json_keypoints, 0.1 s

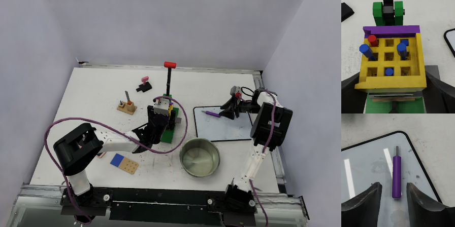R 426 -298 73, 26 90 -35, 96 -29 -1, 32. L 361 -8 122, 95 -17 -27, -19 -98 -2, 67. Camera -152 -48 935, 54 1 -84, 3 -100 1
{"right": {"points": [394.2, -405.5, 114.8, 401.2, -290.2, 73.2, 450.6, -305.0, 72.5]}, "left": {"points": [247.6, 13.2, 155.5, 353.0, -50.4, 121.6, 369.2, 34.9, 123.4]}}

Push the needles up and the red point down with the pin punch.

{"right": {"points": [394.2, -405.5, 114.7, 400.8, -290.2, 73.1, 450.9, -305.1, 72.4]}, "left": {"points": [249.7, 10.5, 135.0, 359.0, -31.4, 100.3, 366.9, 13.4, 100.8]}}
